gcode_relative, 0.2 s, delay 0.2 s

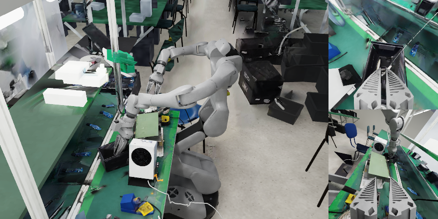R 427 -112 231, 36 74 -56, 92 -18 35, 47. L 653 273 98, 39 23 -89, 52 -86 1, 15. Camera 502 1573 1275, -8 -82 -56, -100 10 0

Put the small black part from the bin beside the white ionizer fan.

T1 G91 G1 X0.0 Y0.0 Z0.0 A0.0 B0.0 C0.0 S47.5
T2 G91 G1 X-29.1 Y0.1 Z5.0 A0.7 B-1.5 C-0.2 S0.0
